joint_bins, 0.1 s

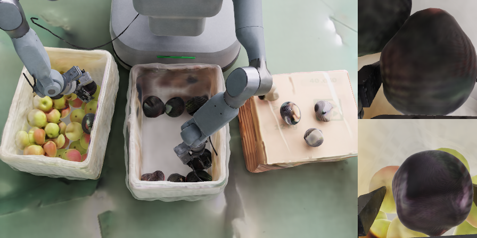R joints 32 25 -132 95 6 21 -31, 162 -367 149, -32 29 -90, 83 54 -12, 96. L joints -13 -85 117 -67 -112 34 -16, 436 116 42, 9 15 -98, -81 -56 -16, 90. Camera 933 -4 1924, -34 1 -94, -2 100 2

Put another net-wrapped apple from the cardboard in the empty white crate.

128 128 128 128 128 128 128 240 129 128 128 129 128 128 128 122
